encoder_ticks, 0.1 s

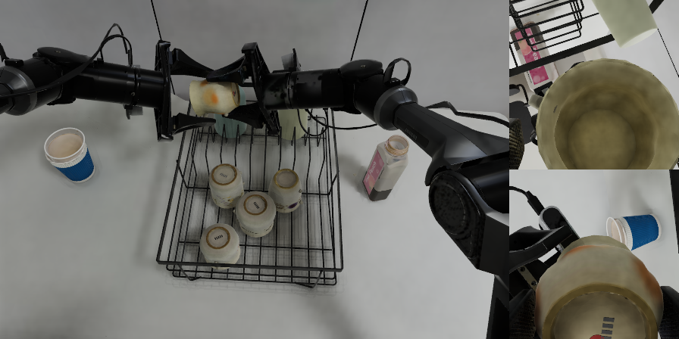R joints 20 127 -98 83 56 -11, 448 55 223, 15 94 -30, -19 -27 -94, 66. L joints -4 113 -79 -77 58 -46, 444 84 220, 29 -85 -44, 92 13 36, 81. Camera 2 -28 686, 55 4 -84, 7 -100 0
2277,3488,939,2993,2685,1917,66,2001,3333,1149,1168,2709,1524,81

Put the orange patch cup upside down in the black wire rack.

2277,3485,938,2986,2692,1923,52,2001,3333,1149,1168,2709,1521,81
